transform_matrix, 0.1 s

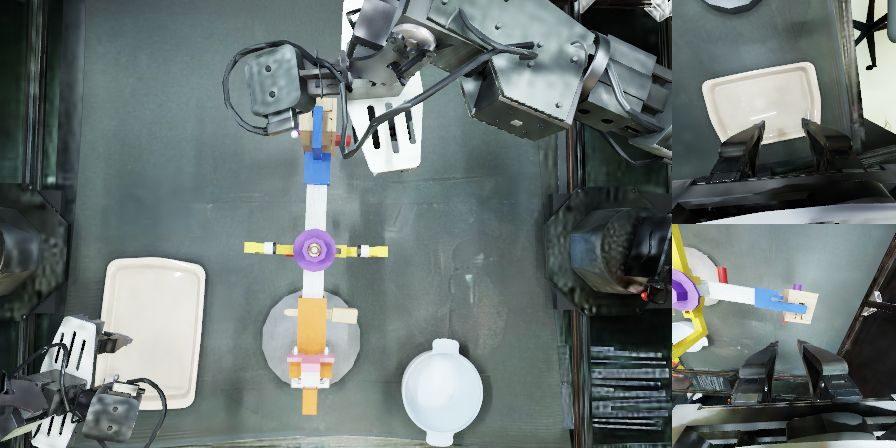R 140 -60 240, -1 5 -100, 99 14 0, 27. L -155 267 68, -6 -27 -96, -97 23 -1, 55. Camera -3 -2 699, 7 -5 -100, 0 -100 5
right matrix: -0.142 0.990 -0.009 0.140 0.989 0.142 0.049 -0.060 0.050 -0.002 -0.999 0.240; gripper: 0.027
left matrix: -0.223 -0.973 -0.059 -0.155 -0.935 0.231 -0.270 0.267 0.277 -0.005 -0.961 0.068; gripper: 0.055

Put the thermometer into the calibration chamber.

right matrix: -0.142 0.990 -0.014 0.138 0.989 0.142 0.035 -0.061 0.036 -0.009 -0.999 0.236; gripper: 0.028
left matrix: -0.260 -0.965 -0.020 -0.171 -0.947 0.259 -0.188 0.289 0.187 -0.030 -0.982 0.073; gripper: 0.056
